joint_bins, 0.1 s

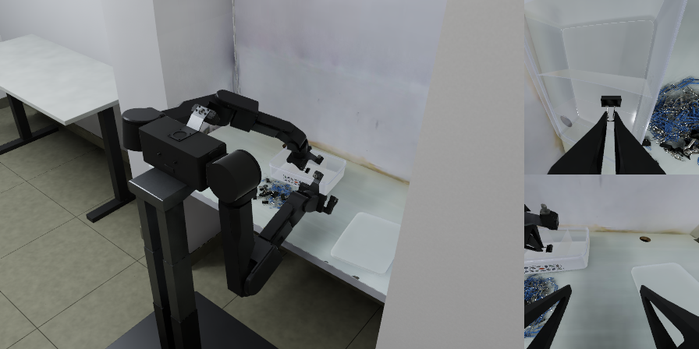R joints 1 5 -2 -113 -5 0 43, 443 -231 120, 93 0 -36, 0 -100 1, 99. L joints 81 1 -112 47 65 -22 -55, 593 -20 78, 33 4 -94, -93 -13 -33, 10. Camera -818 -1002 1214, 63 53 -56, 65 -76 0

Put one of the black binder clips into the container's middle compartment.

128 128 128 128 128 128 128 253 126 131 127 121 127 125 131 0
